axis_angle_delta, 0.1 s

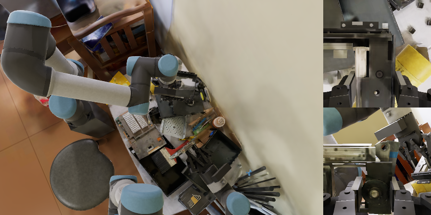R 402 -138 248, -16 99 0, 85 14 -50, 28. L 452 168 136, -2 0 -100, -81 59 2, 38. Camera 281 -114 1318, 9 17 -98, 89 -46 0

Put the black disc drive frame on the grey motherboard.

right position: 0.0 0.0 0.0; gripper: 0.0
left position: -0.4 -0.7 -0.2; rotation: -0.04 -0.12 0.99 0.9; gripper: 0.0
